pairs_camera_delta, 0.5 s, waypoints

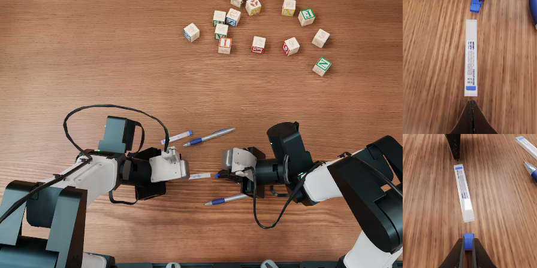R 51 94 901, -83 12 55, 9 -94 34, 9. L -65 100 898, 63 19 75, 12 93 -34, 0. Camera 898, 0 -32 -95

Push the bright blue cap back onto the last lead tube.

R: position x=-5 y=-8 z=+1 rotation rx=+0.9 ry=+0.1 rz=-0.1 grip=-5 | L: position x=+0 y=+0 z=+0 rotation rx=+0.0 ry=+0.1 rz=+0.1
